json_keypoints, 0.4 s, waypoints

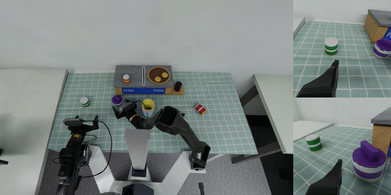R 300 138 64, 73 65 -21, 64 -75 -12, 87. L 173 295 135, 93 -1 -38, 2 -100 8, 100. Camera -162 -24 914, 52 0 -85, 3 -100 2
{"right": {"points": [212.5, 59.7, 89.1, 265.4, 178.5, 70.8, 334.3, 97.9, 58.1]}, "left": {"points": [61.9, 296.5, 180.5, 174.1, 235.0, 139.8, 171.7, 355.0, 130.1]}}

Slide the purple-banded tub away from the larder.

{"right": {"points": [209.2, 63.0, 54.0, 273.0, 175.8, 33.9, 335.7, 90.8, 33.5]}}
